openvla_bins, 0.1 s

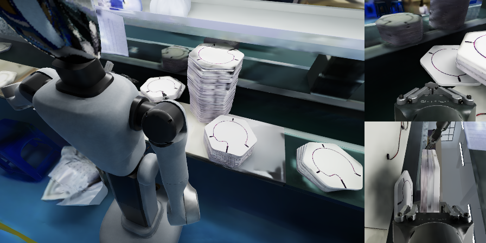R -108 -149 1059, -24 -65 72, -2 -73 -68, 38. L -316 -283 1230, 66 -2 75, 62 59 -52, 0. Camera 833, 0 -66 -75

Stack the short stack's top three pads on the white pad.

130 118 142 124 129 129 0 128 128 128 128 128 128 0
